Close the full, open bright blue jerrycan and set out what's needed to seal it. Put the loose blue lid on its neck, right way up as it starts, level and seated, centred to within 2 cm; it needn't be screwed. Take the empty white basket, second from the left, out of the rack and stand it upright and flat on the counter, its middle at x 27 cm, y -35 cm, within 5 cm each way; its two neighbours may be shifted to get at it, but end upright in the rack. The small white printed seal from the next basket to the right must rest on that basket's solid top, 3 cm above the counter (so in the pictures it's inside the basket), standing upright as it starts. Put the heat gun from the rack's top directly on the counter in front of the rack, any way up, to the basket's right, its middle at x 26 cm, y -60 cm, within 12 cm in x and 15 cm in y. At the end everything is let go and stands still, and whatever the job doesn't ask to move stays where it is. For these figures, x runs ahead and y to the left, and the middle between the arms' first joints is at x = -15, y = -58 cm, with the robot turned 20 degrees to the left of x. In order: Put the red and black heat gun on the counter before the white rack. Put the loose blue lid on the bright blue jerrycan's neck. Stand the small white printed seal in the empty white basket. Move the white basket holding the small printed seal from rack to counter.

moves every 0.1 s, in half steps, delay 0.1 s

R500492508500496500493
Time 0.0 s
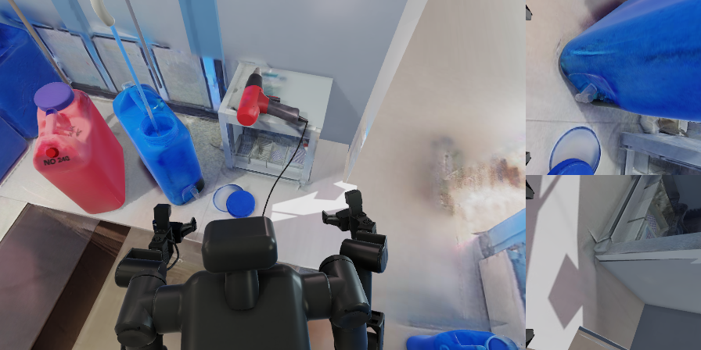C559 R568762377474561575595500533107e568753264 L425760367504558581600501495107e420754251

R498482516500492498493
R499456541503480497485
R495438558503472497488
R499414576504466493492
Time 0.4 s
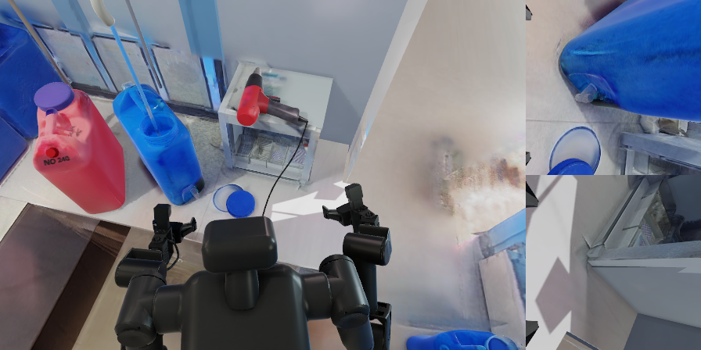C559 R566753385463561570588499547091e580749277 L425760367504558581600501495107e420754251

R496400585504460493500
R496390587502462490500
R493388583500464490500
R486382577498466491500
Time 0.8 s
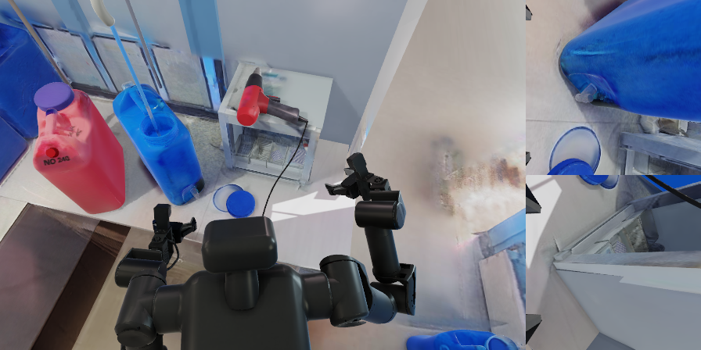C559 R564736399450563559574496568090e596737299 L425760367504558581600501495107e420754251

R483380572498470491500
R477376564496474491500
R470376559494474490500
R456378555494478488500
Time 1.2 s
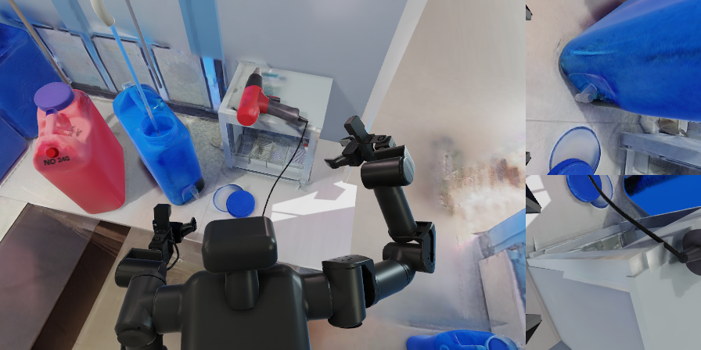C559 R559714411442569543557497582090e603715322 L425760367504558581600501495107e420754251

R444380555494480488500
R422400552492480490500
R408416550490482489500
R390438548489482487500e422394580
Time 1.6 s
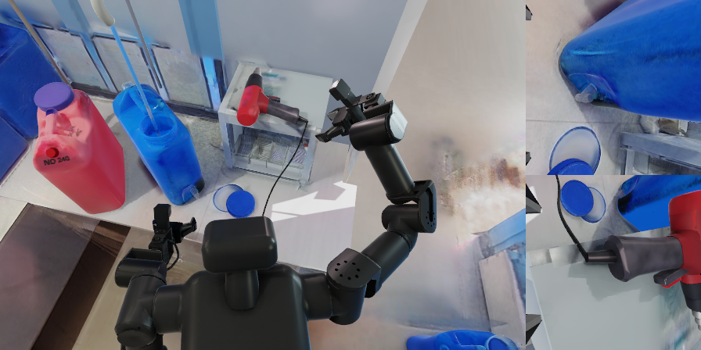C559 R544696421442576529545501589090e595693340 L425760367504558581600501495107e420754251

R386448549489484485500e407394571
R398458540491486488500
R408466532492488490500
R439478523494492492500
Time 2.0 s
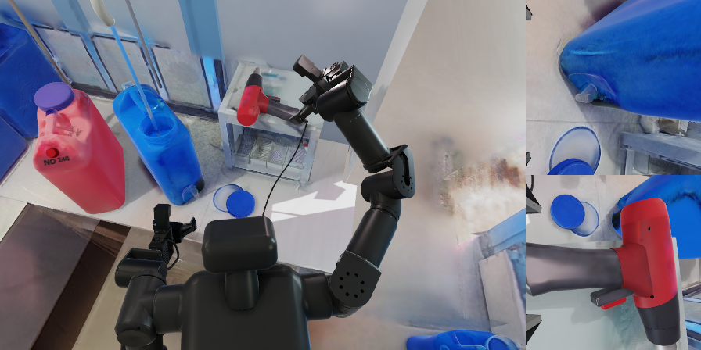C559 R524689429445582517536504593090e580677352 L425760367504558581600501495107e420754251

R460486513495496495500e459452509
R486492507e487468501
R499492504
R502496500
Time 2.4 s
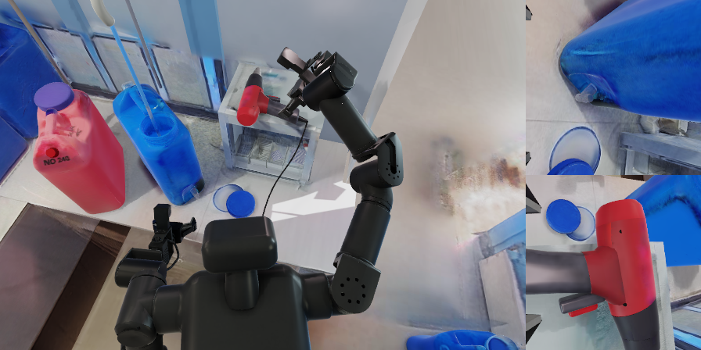C559 R518687430447584514534506594090e572671354 L425760367504558581600501495107e420754251

hold
hold
R500514502499500496500
R499528504498500491500
R496544507496500489486
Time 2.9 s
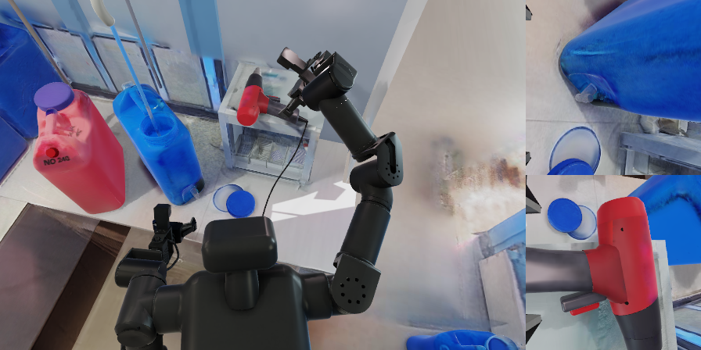C559 R518689431449585514535505594090e572671355 L425760367504558581600501495107e420754251

R494554509495500486486
R490546508496500491475e491498504
R486534505499500498483e496496501
R490512508500502498485
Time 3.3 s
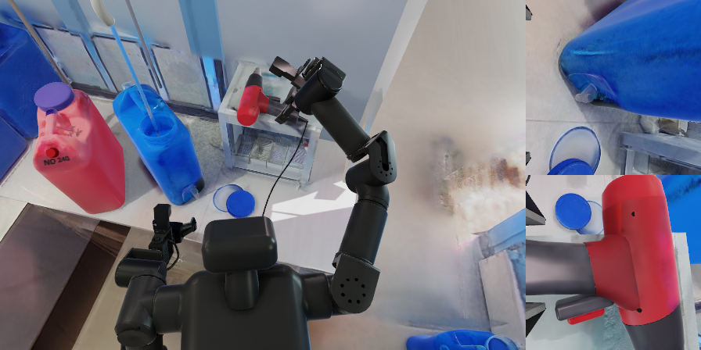C559 R516698432454588512535505594065e569672356 L425760367504558581600501495107e420754251

R486504507500500500493
R482500508500500500495
R484500508
R488500506500500500485
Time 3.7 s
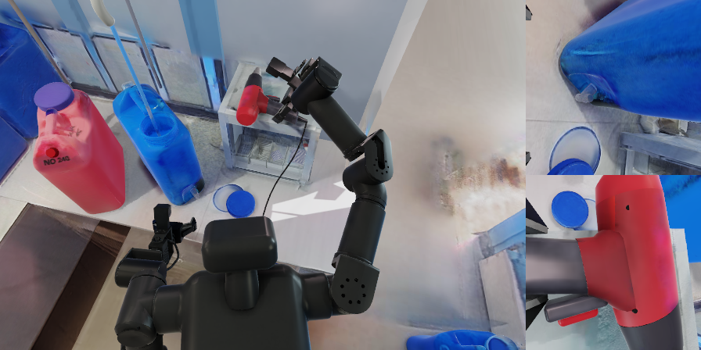C559 R514699434454588512535506593058e567671356 L425760367504558581600501495107e420754251

R496500501500500500486
R498500500500500500488
R498500500500498500488
R500500500500498500488
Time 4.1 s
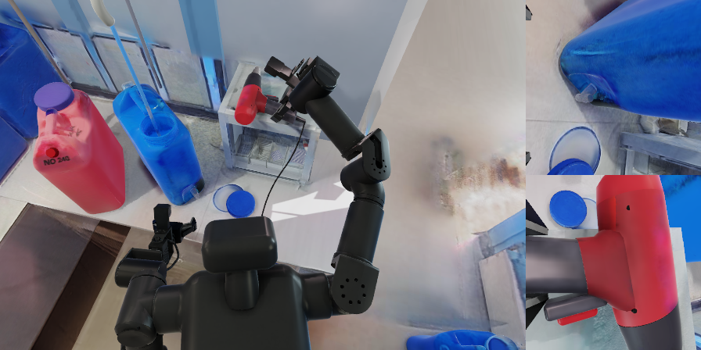C559 R513699434454588512535506593056e566671356 L425760367504558581600501495107e420754251

R500492500502500500490
R498484500501500502490
R498466500503500507490
R498448501506500512490
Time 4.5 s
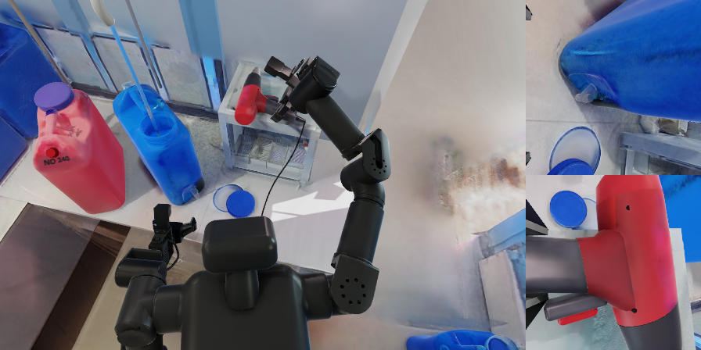C559 R513697434453588512535506593056e566670356 L425760367504558581600501495107e420754251

R498448501506500510490
R500458502504500507490e506474493
R500476500e503480495
R503484503
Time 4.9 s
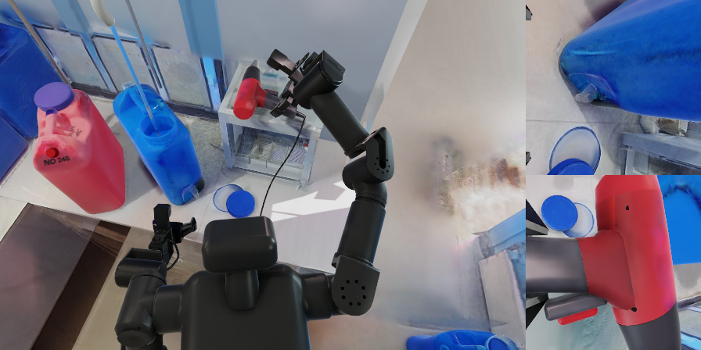C559 R513691434449585513535506594056e567668355 L425760367504558581600501495107e420754251

R501490502
R500490502
R500490500
R500490500
R500490500
R500490502
R500490502
R500492502
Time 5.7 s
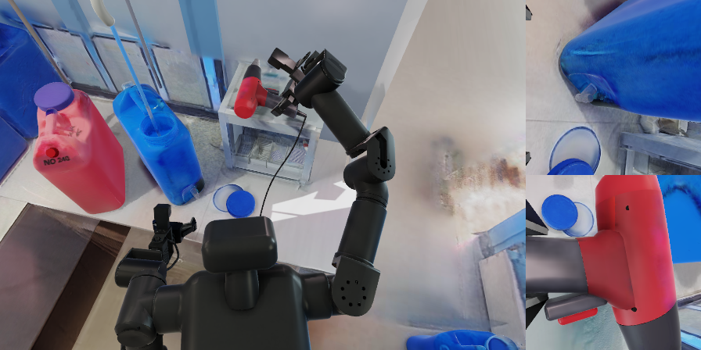C559 R513691434449585514535506593056e567667355 L425760367504558581600501495107e420754251

R498492500
R498492500
R498494500
R498496500
R498496500
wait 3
R503500486
R504502472502500500490
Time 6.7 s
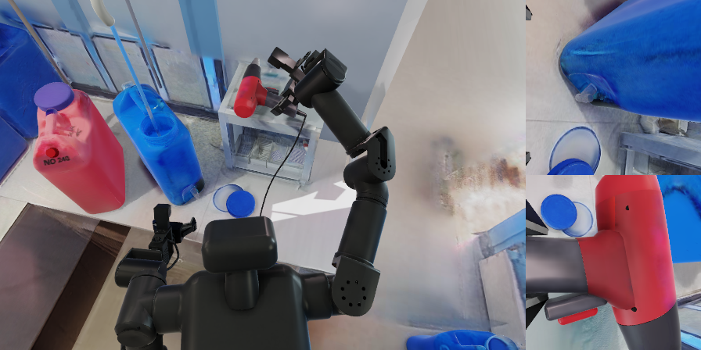C559 R513690433449585515535505593056e570668354 L425760367504558581600501495107e420754251

R511510437505498503490
R518516408507496504490
R523526382509496504490
R524534372509498504490
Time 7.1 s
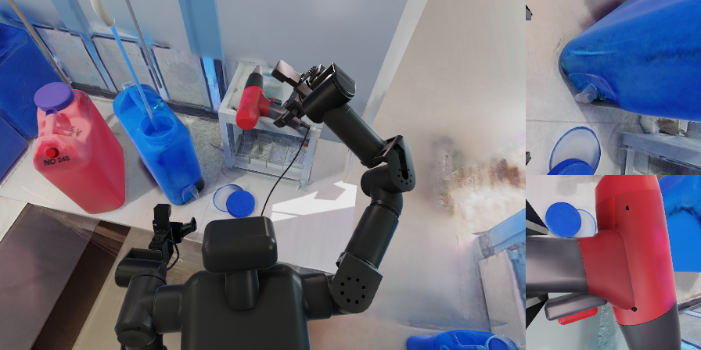C559 R517693413447582520535500594056e586676348 L425760367504558581600501495107e420754251

R521542365509498506490
R521544367511498507490
R527548360513504505490e597520410
R527552348514506503490e593530401
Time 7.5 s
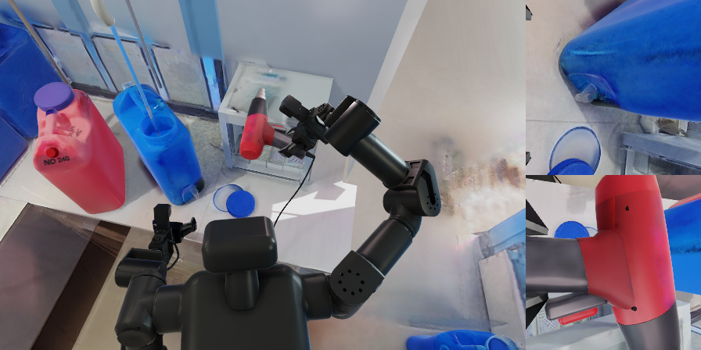C559 R519699394444580523534496594056e600682337 L425760367504558581600501495107e420754251

R527566340512508503490e596526381
R526578336509512504490e601510349
R532602362501520502490e590492336
R536620400493524496490e565470347
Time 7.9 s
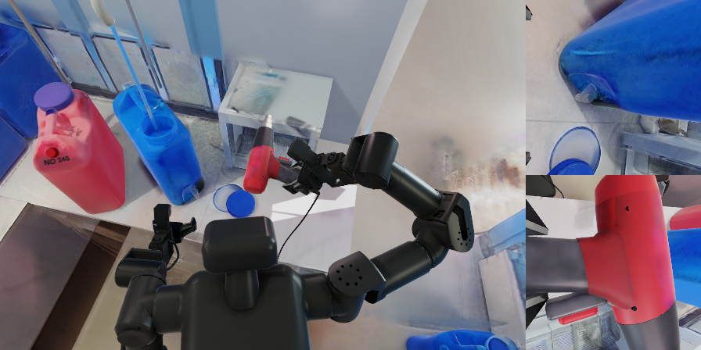C559 R523712367444576533541491591056e615683316 L425760367504558581600501495107e420754251

R537632437487526495490
R537638447482528498490
R542644454481532495490
R540644454478534497490
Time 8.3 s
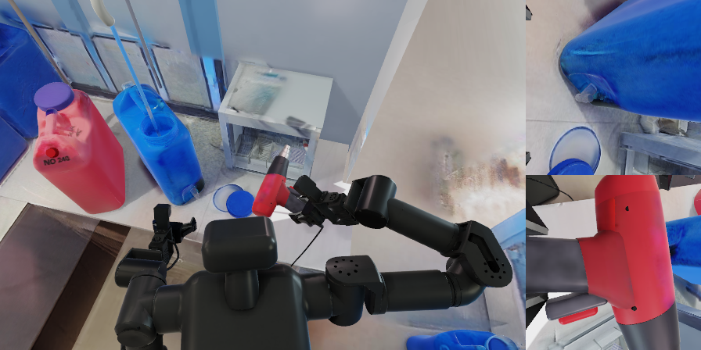C559 R530737358453580539558495581056e622678295 L425760367504558581600501495107e420754251

R539644456480534497490
R543644457480536497490
R544640459480536497490
R550636469484536498490
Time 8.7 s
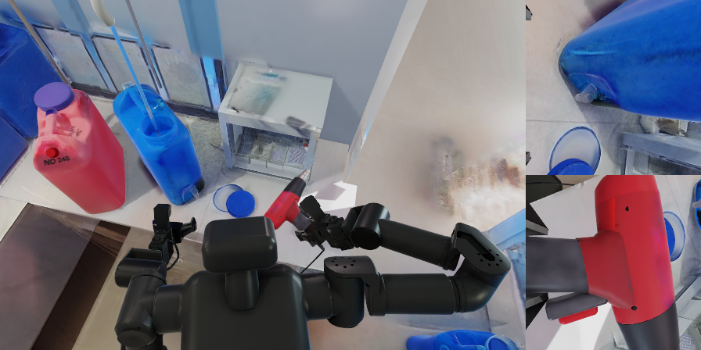C559 R540767352467584542579501561056e622680293 L425760367504558581600501495107e420754251

R537620482488526499490e499538520
R523606489490514500490
R507576496494506501490
R501554496
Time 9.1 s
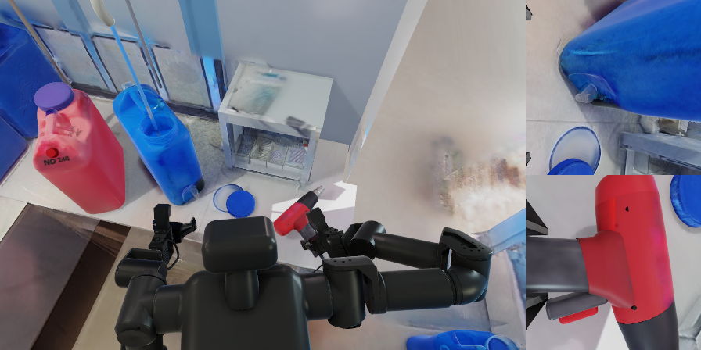C559 R545784352471587541584503553056e622686295 L425760367504558581600501495107e420754251

R497536497
R499530496
R499520496
R499512496
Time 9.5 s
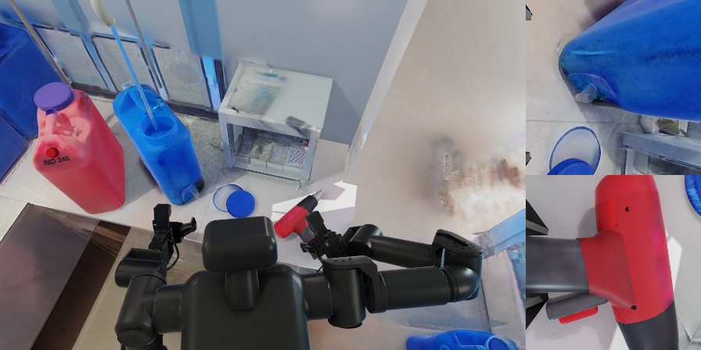C559 R545789352471587541585503553056e621690297 L425760367504558581600501495107e420754251

R499504498500500502523
R499504496500500500523
R501504494500500500519
R502506492498500500506
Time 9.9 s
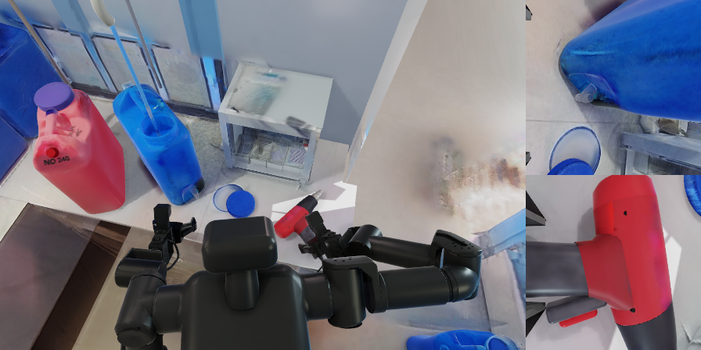C559 R544789353471586542585503553077e621691297 L425760367504558581600501495107e420754251

R500508490
R500508490
R500506490
R500506490
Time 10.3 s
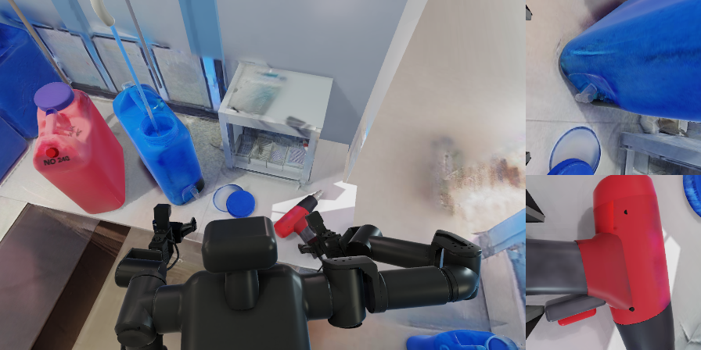C559 R544789353471586542585503553078e621691297 L425760367504558581600501495107e420754251

R500506490
R500506490
R502506490
R502506492
R501506494
R501504494
R501504494
R501504494
R501504494
R501504494
R501504496
hold
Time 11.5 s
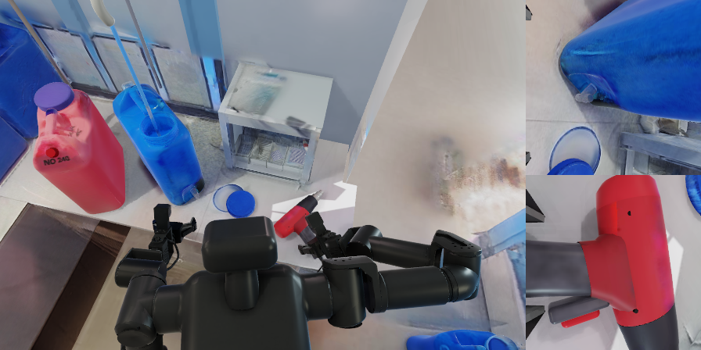C559 R544789352471586541585503553078e622690296 L425760367504558581600501495107e420754251

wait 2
R504494493
R509484488
R504464493
R500450502
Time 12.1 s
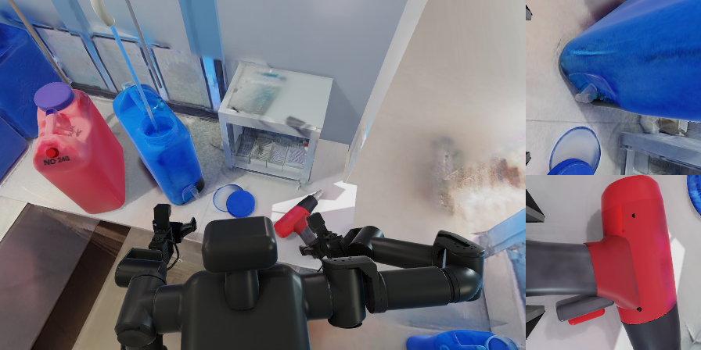C559 R545787349471587540585504553078e622687295 L425760367504558581600501495107e419754251

R489434520503498503472 Le476494498
R483430531505496503472 Le470492497
R466442548508494508460 L497508505502504500494
R453456561509490512460 L510514511502508499494
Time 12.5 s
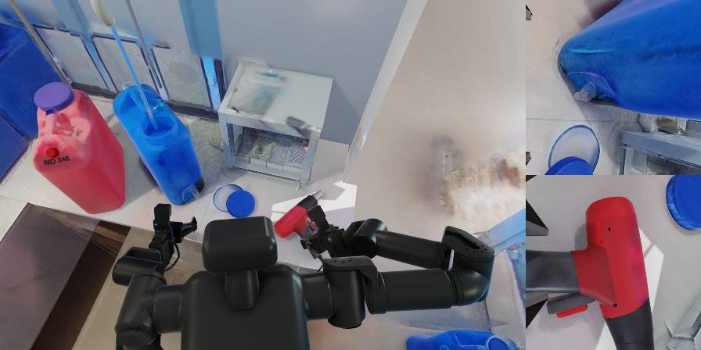C559 R540774355466585540583507556037e622686297 L426760368506557582600500493104e413752250

R436460582510488519460 L532532520505520495484
R424456597511486523471 L550540530510530492487e426466485
R415472608513484524487 L565556528512538493492e418462491
R413490609511484523500 L578558528514544493500
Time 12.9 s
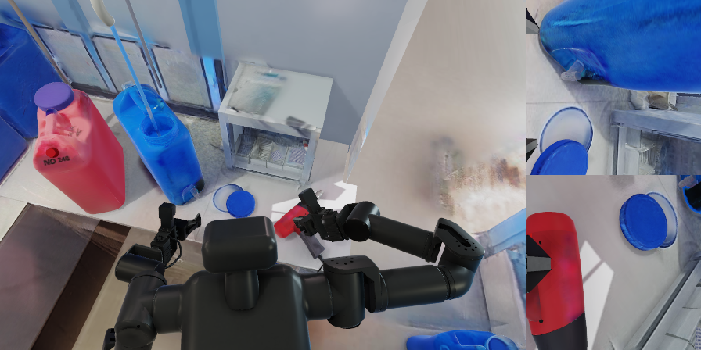C559 R525769373449576540574515565000e617697306 L437766375528547584595496470090e404748250

R412514603509484525500 L585560524516548493500
R413528601507486522500 L587554524518548492500
R414540597505488522500e427600559 L585550524518546492500
R410542594505486522500e417596557 L585546524519546490500
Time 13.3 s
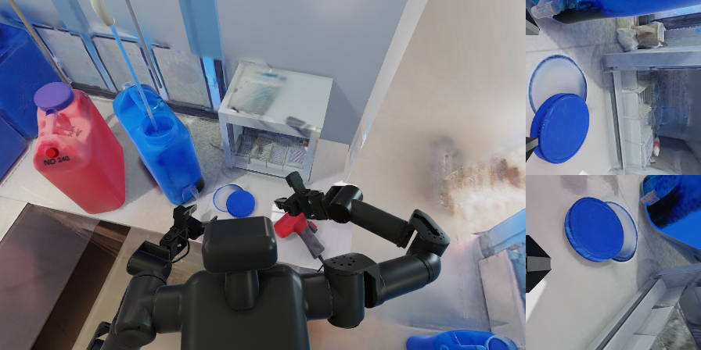C559 R510774391435566538564521574000e608712317 L453775379555535576582496443090e397747256

R424540581504488519500 L573538523518540492500
R432536570502490517500 L560534522516532493500
R455520553504494511500 L543520516509522496500
R469512534503498507500 L526512512505514497500
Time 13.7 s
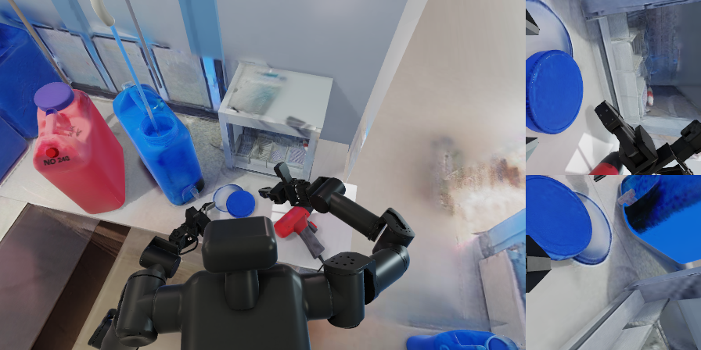C559 R497781404425557533556527578000e595724326 L466782382573524564566499425090e399750266

R488504518 L513500507504506499500
R494500509 L503502503
R501496506
R499496504
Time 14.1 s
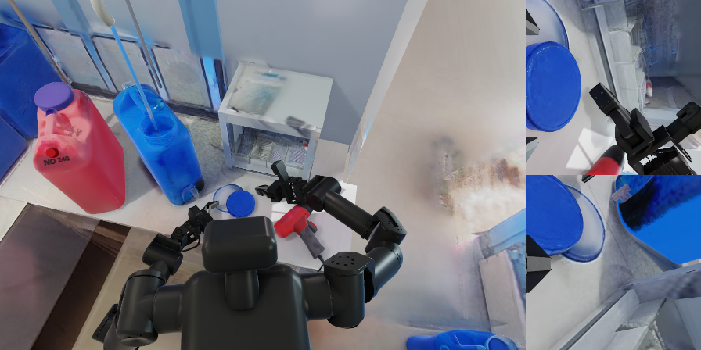C559 R495782406424556533555528579000e592726328 L467782383575523562564500423090e400751269

R500496502
R500496502
R500498502
R501498504
R501498504
R501498502
R500496502
R500496502
R500496502
R494508499 L507510506500500500495
R491518496 L514520511500500500495
R486530491 L519530515500500500491
R486534489 L521530517500500500493
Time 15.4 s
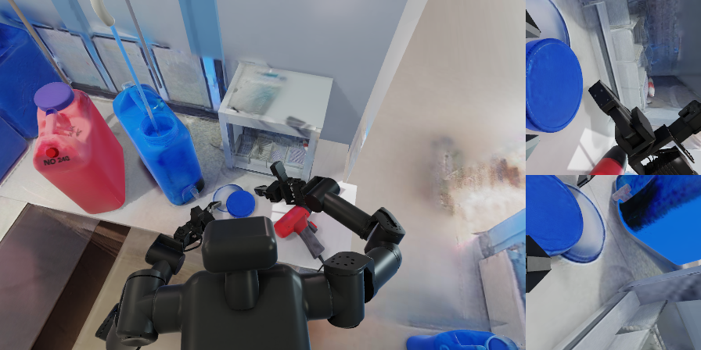C559 R493785405424556534555527579000e591727327 L469785384575522562564501423085e402752270

R484522488 L519520517498500500492
R484510488 L515508516500500500495
R482500490 L509502512
R480496487 L506502508
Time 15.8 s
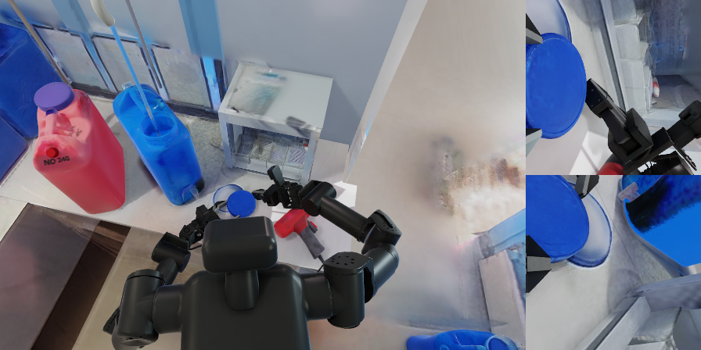C559 R491788404425556535556526578000e589729327 L472788387575522562564500423077e405754273

R483496486 L503500505
R481494483 L503500503
R481488483 L503494503
R481482483497496503500 L504486501
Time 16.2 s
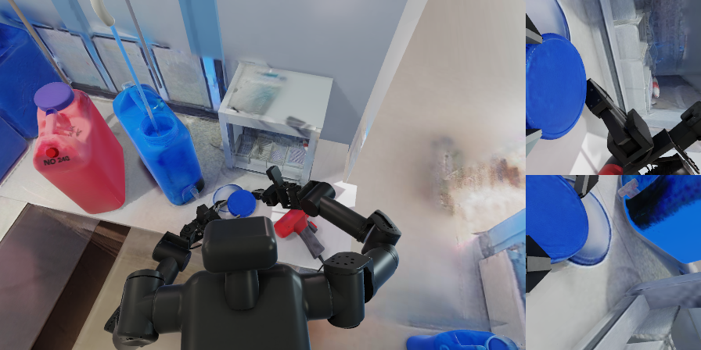C559 R491787404426557536558525578000e590729327 L473788387575523562564500423078e405754274

R481468485499494504500 L501472502
R479458485499494504500 L501460502
R479460485499496506500 L501464502
R479468485499496506500 L502470500
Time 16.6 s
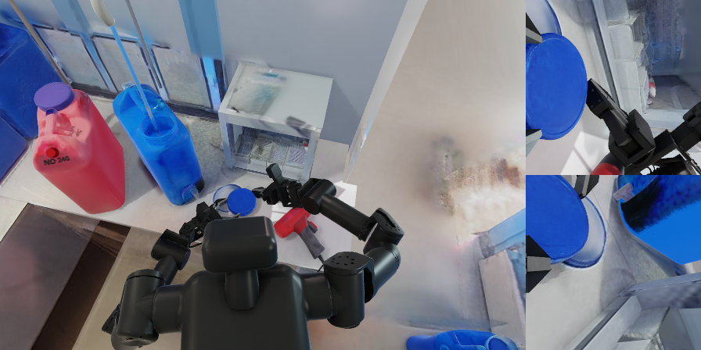C559 R492782404426557536558525578000e591727327 L473783388575523562564501423078e404753273

R479480483497494503500 L500484500
R481486485497494503500 L502490500
R481490485499494506500e495510497 L502496500
R481492485499496506500e495510495 L502496500
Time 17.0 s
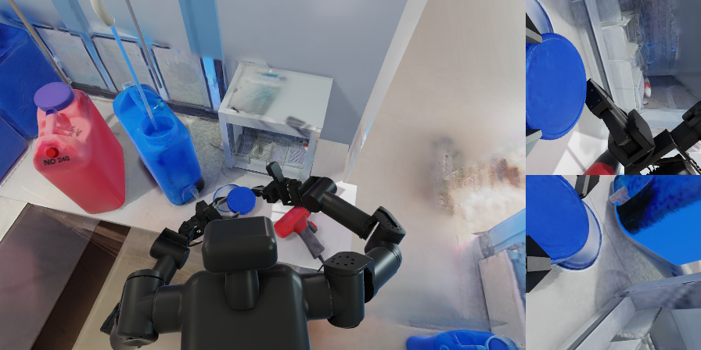C559 R492780404426557536557525578000e591726328 L473781388575523562564501423079e403753273

R479494485497496503500
R479494485497496503500
R481494485499496504500
R481494485499496506500
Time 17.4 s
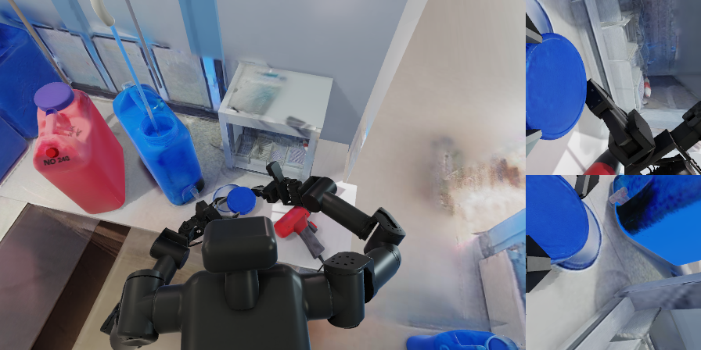C559 R491780404426557536558525578000e591727327 L473781388575523562564501423079e403753273

R481494483499496506500
R481494483497494503500
R481494483497494503500
R481494485497494503500
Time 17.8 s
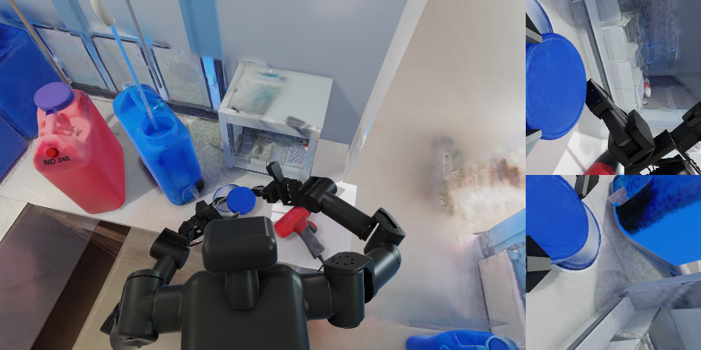C559 R491780404426557536557525578000e591727327 L473781388575523562564501423079e403753273

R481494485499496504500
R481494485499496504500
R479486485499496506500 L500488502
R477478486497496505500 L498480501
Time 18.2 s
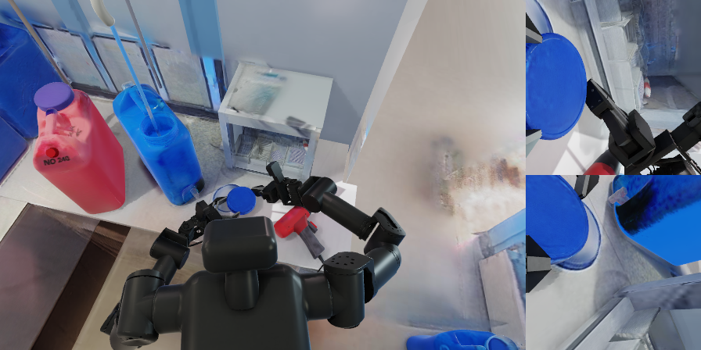C559 R491780404426557536557525578000e591727328 L473781388575523562564500423079e403753273

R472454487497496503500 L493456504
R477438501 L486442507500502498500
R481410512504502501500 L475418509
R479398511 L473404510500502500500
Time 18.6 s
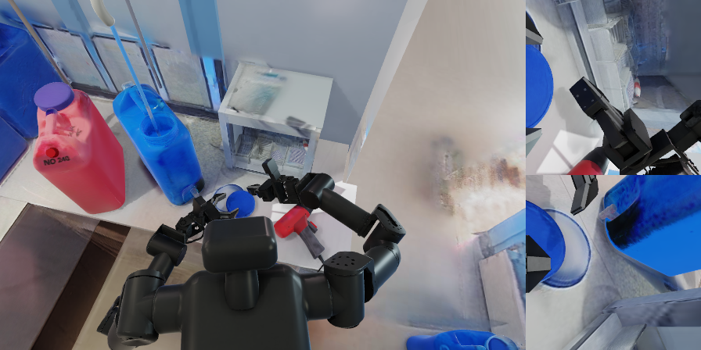C559 R486767402425557534556528578000e590724331 L470768388576523561563498422077e399751275

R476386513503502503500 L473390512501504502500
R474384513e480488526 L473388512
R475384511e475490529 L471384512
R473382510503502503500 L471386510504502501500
